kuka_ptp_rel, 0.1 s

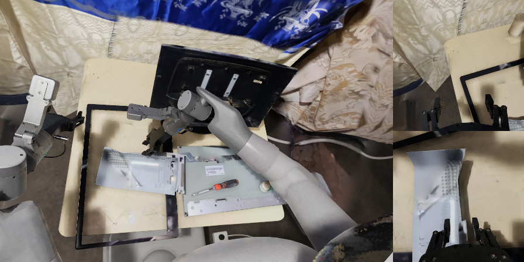R joints 51 8 -64 -62 3 50 65, 413 90 92, -16 43 -89, 97 -12 -23, 36. L joints 3 15 -21 -116 13 55 -50, 466 323 236, 79 -20 -58, -25 -97 -2, 70. Camera 140 197 871, 37 -33 -87, -13 -94 31

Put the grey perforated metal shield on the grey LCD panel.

R: PTP_REL {A1 0.01, A2 -0.55, A3 -0.27, A4 0.91, A5 -0.12, A6 -0.30, A7 -0.04}
R: GRIP(36.0)
